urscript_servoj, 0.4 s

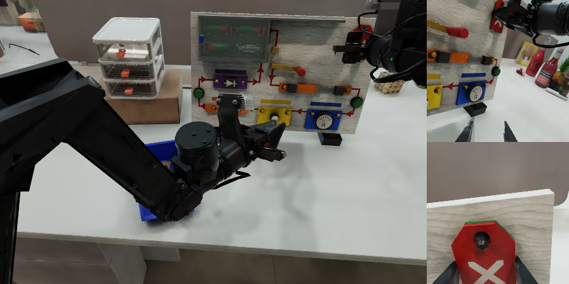R joints 6 103 79 10 7 1, 565 -267 255, 96 -3 -26, -3 -100 0, 44. L joints -43 116 49 74 5 -23, 373 -69 165, 67 -74 9, -70 -59 40, 24. Camera -30 33 483, 74 3 -67, 5 -100 1
servoj([0.1088, 1.8031, 1.3873, 0.1665, 0.1240, 0.0169]) # right
rq_move(128) # right
servoj([-0.7525, 2.0281, 0.8571, 1.2910, 0.0806, -0.3977]) # left
rq_move(186) # left

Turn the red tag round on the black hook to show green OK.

servoj([0.1115, 1.7408, 1.3379, 0.1536, 0.1251, 0.0187]) # right
rq_move(158) # right
servoj([-0.7154, 2.1797, 1.1472, 1.2924, 0.3552, -0.4330]) # left
rq_move(185) # left
